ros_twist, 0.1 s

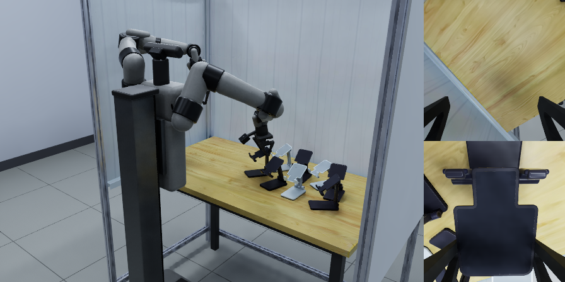R 480 -147 111, 16 -11 -98, 57 82 0, 67. L 393 157 330, 25 -2 -97, -64 -76 -15, 90. Camera -1053 -1133 821, 71 61 -34, 65 -76 0

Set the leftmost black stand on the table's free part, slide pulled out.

right_twist: {linear: {x: -0.006, y: 0.013, z: 0.009}, angular: {x: 0.00, y: 0.00, z: 0.00}}
right_gripper: {position: 0.052}
left_twist: {linear: {x: 0.042, y: -0.009, z: -0.052}, angular: {x: -0.40, y: 0.17, z: 0.16}}
left_gripper: {position: 0.083}
